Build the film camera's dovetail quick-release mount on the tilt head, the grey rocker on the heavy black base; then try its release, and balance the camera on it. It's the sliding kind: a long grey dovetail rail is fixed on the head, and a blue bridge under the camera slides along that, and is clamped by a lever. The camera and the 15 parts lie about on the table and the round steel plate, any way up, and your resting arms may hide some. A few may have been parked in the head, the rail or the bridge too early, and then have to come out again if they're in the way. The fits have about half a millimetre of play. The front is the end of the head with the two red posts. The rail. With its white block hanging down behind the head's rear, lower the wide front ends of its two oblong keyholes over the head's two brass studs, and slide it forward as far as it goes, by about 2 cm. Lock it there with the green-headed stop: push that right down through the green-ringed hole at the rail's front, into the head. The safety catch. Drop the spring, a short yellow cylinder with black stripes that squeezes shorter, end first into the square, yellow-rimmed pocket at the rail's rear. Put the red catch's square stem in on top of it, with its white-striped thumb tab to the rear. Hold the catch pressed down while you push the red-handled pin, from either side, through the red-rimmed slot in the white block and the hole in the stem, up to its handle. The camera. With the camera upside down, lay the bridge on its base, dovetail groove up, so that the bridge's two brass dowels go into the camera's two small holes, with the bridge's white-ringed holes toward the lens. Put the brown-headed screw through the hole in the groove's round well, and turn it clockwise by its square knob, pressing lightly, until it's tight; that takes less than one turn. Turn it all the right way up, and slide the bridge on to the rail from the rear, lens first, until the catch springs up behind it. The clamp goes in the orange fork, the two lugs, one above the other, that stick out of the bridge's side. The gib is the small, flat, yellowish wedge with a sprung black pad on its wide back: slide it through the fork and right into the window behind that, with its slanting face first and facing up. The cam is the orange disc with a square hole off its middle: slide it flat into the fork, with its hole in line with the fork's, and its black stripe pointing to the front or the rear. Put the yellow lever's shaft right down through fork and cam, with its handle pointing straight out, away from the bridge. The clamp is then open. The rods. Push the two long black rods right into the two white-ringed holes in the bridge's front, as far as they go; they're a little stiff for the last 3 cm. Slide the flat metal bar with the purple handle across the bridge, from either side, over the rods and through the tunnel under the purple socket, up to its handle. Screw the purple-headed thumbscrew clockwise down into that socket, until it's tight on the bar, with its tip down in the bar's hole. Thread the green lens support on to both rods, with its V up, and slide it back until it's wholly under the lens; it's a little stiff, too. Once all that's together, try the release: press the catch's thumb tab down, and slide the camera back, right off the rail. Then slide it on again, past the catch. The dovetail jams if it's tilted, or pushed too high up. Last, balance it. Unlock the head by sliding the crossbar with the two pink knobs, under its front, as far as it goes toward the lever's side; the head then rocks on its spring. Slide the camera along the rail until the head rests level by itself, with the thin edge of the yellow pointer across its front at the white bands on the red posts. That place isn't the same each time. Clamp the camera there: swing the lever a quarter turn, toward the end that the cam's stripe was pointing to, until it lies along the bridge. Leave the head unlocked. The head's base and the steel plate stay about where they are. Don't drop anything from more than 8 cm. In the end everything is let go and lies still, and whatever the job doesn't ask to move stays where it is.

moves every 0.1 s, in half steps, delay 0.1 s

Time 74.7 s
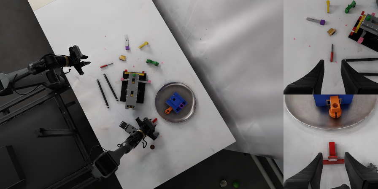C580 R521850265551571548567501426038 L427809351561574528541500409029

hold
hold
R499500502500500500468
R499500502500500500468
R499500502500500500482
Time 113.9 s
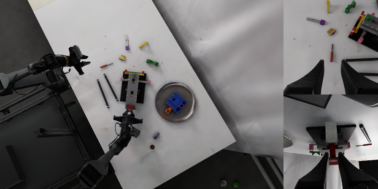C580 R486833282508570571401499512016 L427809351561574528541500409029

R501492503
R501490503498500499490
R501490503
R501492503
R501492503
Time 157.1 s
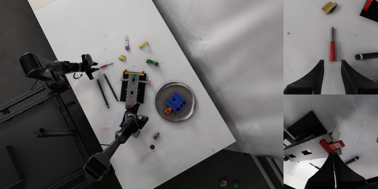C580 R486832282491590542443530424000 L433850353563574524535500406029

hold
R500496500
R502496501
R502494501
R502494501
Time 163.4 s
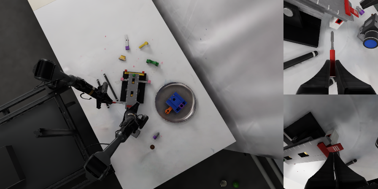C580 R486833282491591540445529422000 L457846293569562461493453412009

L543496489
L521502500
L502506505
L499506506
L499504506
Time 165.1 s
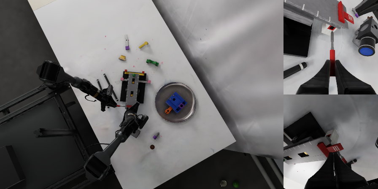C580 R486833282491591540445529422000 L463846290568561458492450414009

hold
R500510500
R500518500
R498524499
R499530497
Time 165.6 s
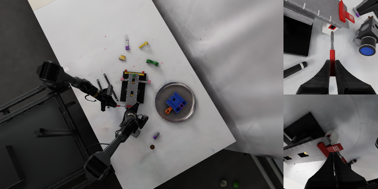C580 R486833282491591540445529421000 L463846290568561459492450414009

R500528500
R500528500
R500530500
R500532500
R500532500
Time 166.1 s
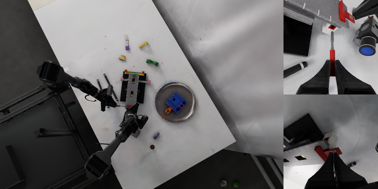C580 R486836282492591540446530421000 L463846290567561459492450414009

R500526500
R498522499
R498520499
R498518499
R498518499
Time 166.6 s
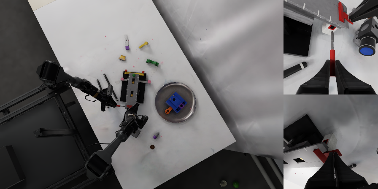C580 R486838282492591540446530421000 L463846290568561459492450414009

R498518499
R498518499
R498518499
R498518499
R498514499
R498510499
R499508497
R499506497
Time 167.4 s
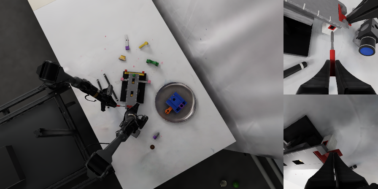C580 R486839282492591541446530422000 L463846290568561459492450414009

R499506497
R499506497
R499504497
R499504497
R499506497
R499506497
R499506497
R499506497
R499506497
R499504497
R499504497
R499504497
R499504497 L507500499503502499492
R499504497 L512500500
R499504497 L514500499
R499504497 L514504499504500500492
R499504497 L516506500
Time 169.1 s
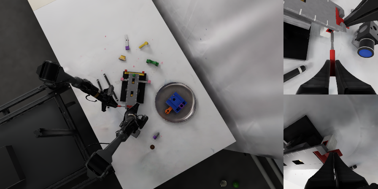C580 R486839282492591541446530422000 L465845290568560458490451413009

R499504497 L512508500
R499504497 L508508502
R499504497 L502510501
R499504497 L500510500
R499504497 L500508500
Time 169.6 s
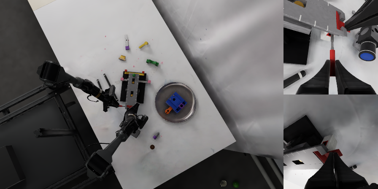C580 R486839282492591541446530422000 L467845290568561459491452413009

R499504497 L500508500
R499504497 L500508500
R499504497 L500508500
R499504497 L500508500
R499504497 L500508500
R499504497 L500506500
R499504497 L502504501
R499504497 L502504501
R499504497
R499504497
R499504497 L502504501
R499504497 L504502500
R499504497 L504502500502500501492
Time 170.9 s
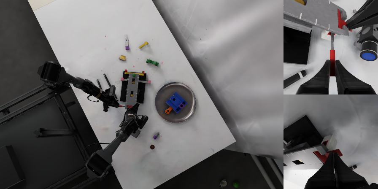C580 R486839282492591541446530422000 L467846290568562460491452413009

R499504497 L504502500
R499504497 L504502500
R499504497 L506502501
R499504497 L504502500
R499504497 L504502500
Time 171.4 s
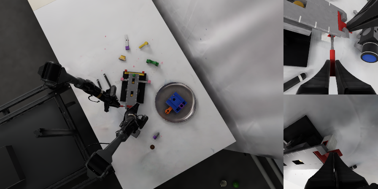C580 R486839282492591541446530422000 L468846290568562460491453412009

R499504497
R499504497
R499504497
R499504497
R499504497
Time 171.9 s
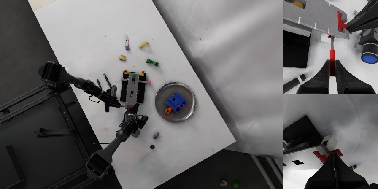C580 R486839282492591541446530422000 L469846290568562460491453412009

R499504497
R499504497
R499504497
R499504497 L505500498
R499504497 L513500498
R499504497 L513500498
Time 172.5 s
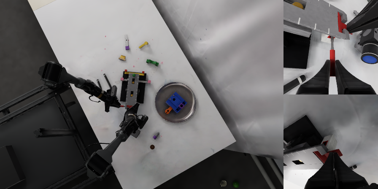C580 R486839282492591541446530422000 L470846290567562460491453412009

R499504497 L513500498
R499504497 L514500499
R499504497 L514500499
R499504497 L514500499
R499504497 L514500499
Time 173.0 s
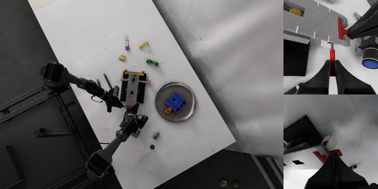C580 R486839282492591541446530422000 L473846289567562460491453412009

R499504497 L513500498
R499504497 L514500499
R499504497 L514500499
R499504497 L514500499
R499504497 L514500499
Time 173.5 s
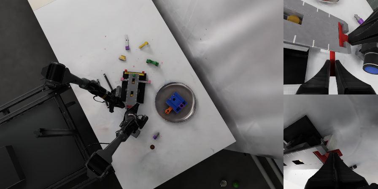C580 R486839282492591541446530422000 L476846289567562460491453412009

R499504497 L515500497
R499504497 L513500498
R499504497 L513498498
R497504498 L510498499
R497504498 L500500500
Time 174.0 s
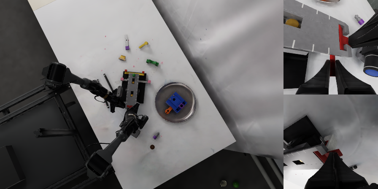C580 R486839282492591541446530422000 L477846289567563460491453412009

R497504498
R497504498
R497504498
R497504498 L500500500500500500516
R497504498 L500500500500500500516
R497504498 L502500501500500500511
R497504498
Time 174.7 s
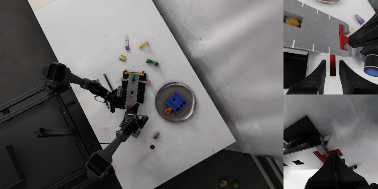C580 R486839282492591541446530422000 L477846289567563460491453412023

R497504498
R497504498
R497504498
R497504498
R497504498 L483484509
R497504498 L466470520
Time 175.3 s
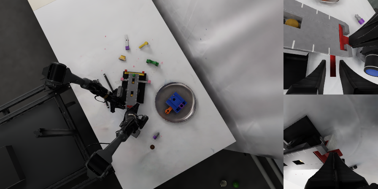C580 R486839282492591541446530422000 L477846289567563460491453412023

R497504498 L463454539502496497500
R497504498 L465448551506492494500
R497504498 L479442582515482490500
R497504498 L493438608523474488500
R499488497 L491436635531466490500
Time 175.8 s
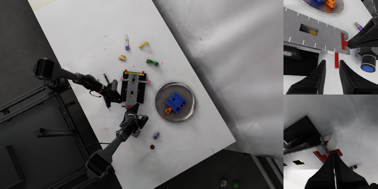C580 R486839282492591541446530422000 L473835299572561467495457410023

R500474496500500500500 L484434649535462490500
R500452491 L466438652536460497500
R500432488 L450442651536462502500
R517416498505492491500 L428448643532462509500
R536412509510488483500 L409452635529462514500
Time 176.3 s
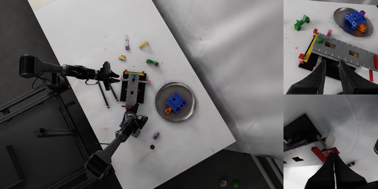C580 R485836281490591539446528421000 L469821330580560502518480404023

R581426520510464462540 L387458618523466520500
R613438526505442446540 L370464602519470524500
R643462522496420434540 L354474565510480528500
R656482516486410430522 L347482536502486529500
R661502503478406433508 L367492501497498526500
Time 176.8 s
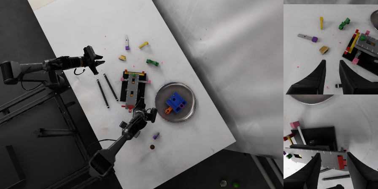C580 R504828286502592539484539409048 L445810353568567530542498409023

R662512492471404436500 L389498477495506522500
R656522479466406442500 L434502475495508513500
R649530471463408447500 L467506482496506507500
R619536468467424461500 L490506490
R594538467470438472500 L497504494
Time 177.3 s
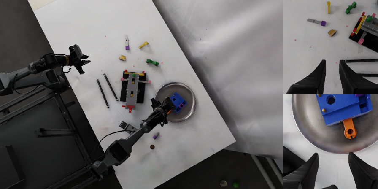C580 R534838284514596525555514418052 L428808352561574528541501409023

R560536483482464483500 L498504495
R539534499492482489500 L498504495
R525510505500494491500 L498504495
R523484508503498490500 L498504495
R521468507504500489500 L498504495
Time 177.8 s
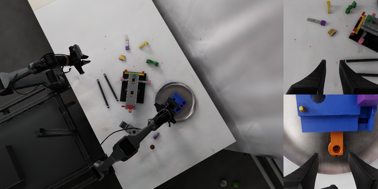C580 R541852281514598517572502431052 L428808352560575528541500409023

R519464506505500491500 L497504496
R518466505505500491500 L499504497
R518466505505500491500
R518466505505500491500
R518466505505500491500
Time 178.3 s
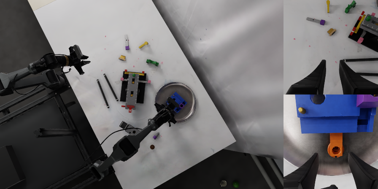C580 R542852281514597517573501431052 L428808351560575527541500409023

R518466505505500491500
R518466505505500491500
R516468504505500491500
R512474502504500493500
R509480500
R506484501
R507486499
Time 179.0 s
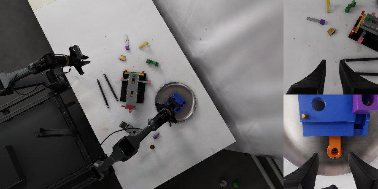C580 R543849282517597519573501432052 L428809351560575527541500409023

R507486499
R507486499
R505486498
R504488500
R504488500
R504488500
R504488500
R504488500
R504488500
R503492499
R503496499
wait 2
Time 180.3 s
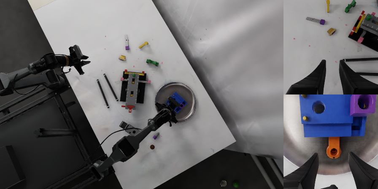C580 R544848282518596519573500432052 L428809351560575527541500409023

hold
R503510502
R505520503
R507528504
R505528503
R502530501
R501528503
R503528504
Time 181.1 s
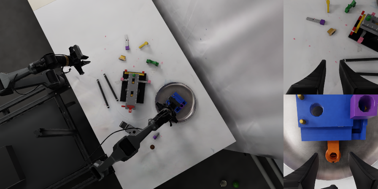C580 R545850283519596520573500432052 L428808351560575527541500409023

R503530504
R501532503
R501528503
R499522502
R497516501
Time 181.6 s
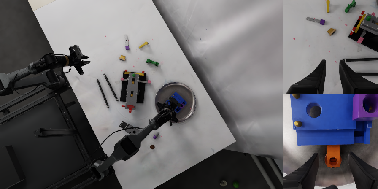C580 R546853284519596520573500431052 L428808351560575527541500409023

R497514501
R497512501
R497512501
R497512501
R496514500
R496514500
R496514500
R496514500
R496514500
R496514500
R496512500
R497508501
R497504501
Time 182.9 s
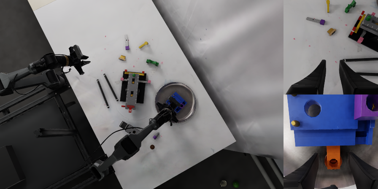C580 R546855283518596520573500431052 L428808351560575527541500409023

hold
hold
R497502501499500502465
R497502501499500502465
R498502499500500500478
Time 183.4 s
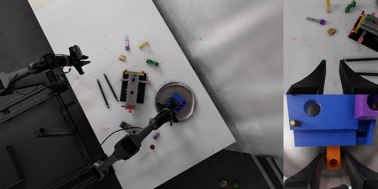C580 R546855284518596519573500431034 L428808351560575527541500409023

R498502499499500502488
R497502501499500502488
R497502501499500502488
R497502498
R497502498
R497502498
R494502499
R494502499
R497502498
R497502498
R497502498
R497502498
R494502499
R494502499
R497502498
R497502498
R497502498
R497502498
R497502498
R497502498
R497502498
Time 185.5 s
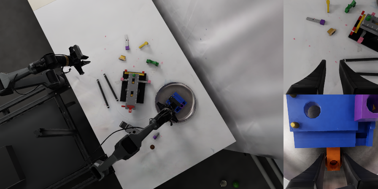C580 R546855284518596520573500431030 L428808351560575527541500409023

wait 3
R492500493
R487500486
R481500480
R479500479
R483496481
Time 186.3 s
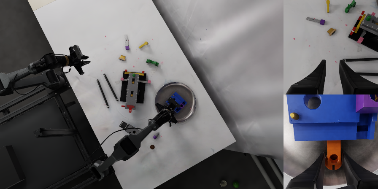C580 R544855282517597519573500431030 L428808351560575527541500409023

R485492482
R490478485
R492466489
R499446497503500495490
R504430505507500492490
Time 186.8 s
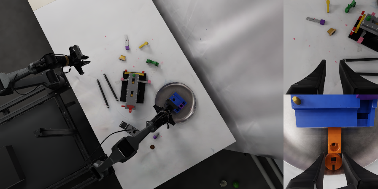C580 R541853279517597518573500432030 L428808351560575527541500409023

R495408529513496484490
R484388553519490478490
R452382574523484476490
R425384586524478477490
R398400585522474480490
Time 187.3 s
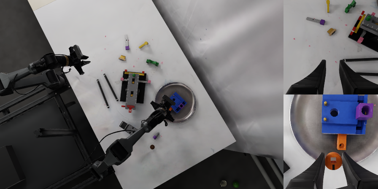C580 R536835286524593527577498437030 L428808351560575527541500409023

R383414579520472484490
R367432566518472487490
R358444554518472492490
R349464537515472494490
R346478526513472498490
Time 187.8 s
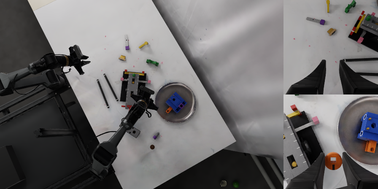C580 R510822300524588541589496455030 L428808351560575527541500409023

R346502506506472501490
R350522490503472504490
R365548466494476506490
R379566454489480508490
R404580438482486508490
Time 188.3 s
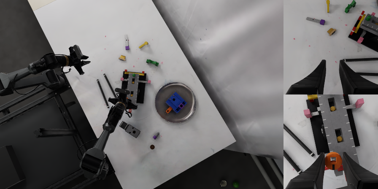C580 R479828297513590542597498475030 L428808351560575527541500409023

R424588430477490508490
R450578433480494507490
R466566442483498506490
R483562468491500504490
R491564488
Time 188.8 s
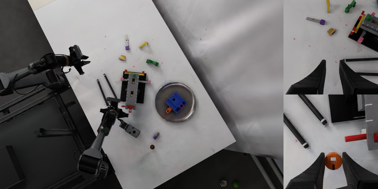C580 R465845282505597526598500482030 L428808351560575527541500409023

R496546500
R497522505
R498506508
R499502506
R497502505
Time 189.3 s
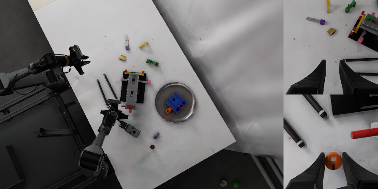C580 R465851281504597524598500481030 L428808351560575527541500409023

R497502505
R497502505
R497502505
R497502505
hold
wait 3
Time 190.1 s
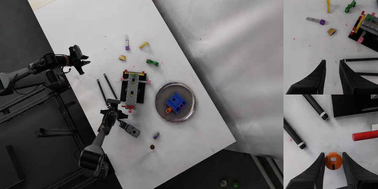C580 R465851282505597526598500481030 L428808351560575527541500409023

hold
R501506498
R501512498498498499490
R500514500
R500514500
R500516500500496500490
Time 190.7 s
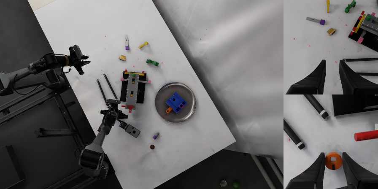C580 R464853281504597525598500481030 L428808351560575527541500409023

R502514501
R502514501
R503514499
R503514499
R503510499
